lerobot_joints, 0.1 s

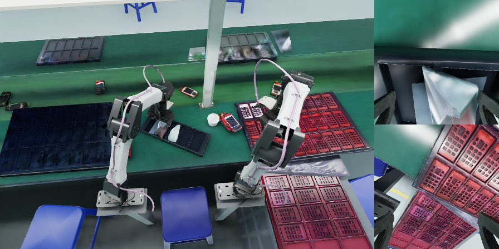R joints -32 90 89 -89 0 -67, 227 -400 227, -1 0 -100, 57 -82 -1, 89. L joints -26 130 98 -59 -7 1, 392 92 38, 4 11 -99, -44 -89 -12, 86. Camera -197 -23 938, 53 -2 -85, -6 -100 -1
{"right_j1.pos": -31.7, "right_j2.pos": 90.4, "right_j3.pos": 88.6, "right_j4.pos": -88.7, "right_j5.pos": 0.1, "right_j6.pos": -66.8, "right_grip.pos": 100, "left_j1.pos": -26.0, "left_j2.pos": 129.8, "left_j3.pos": 98.0, "left_j4.pos": -58.7, "left_j5.pos": -6.8, "left_j6.pos": 0.7, "left_grip.pos": 96}

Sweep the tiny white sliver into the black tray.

{"right_j1.pos": -31.7, "right_j2.pos": 90.4, "right_j3.pos": 88.6, "right_j4.pos": -88.7, "right_j5.pos": 0.1, "right_j6.pos": -66.8, "right_grip.pos": 100, "left_j1.pos": -23.9, "left_j2.pos": 131.3, "left_j3.pos": 99.9, "left_j4.pos": -58.6, "left_j5.pos": -6.9, "left_j6.pos": 3.7, "left_grip.pos": 97}
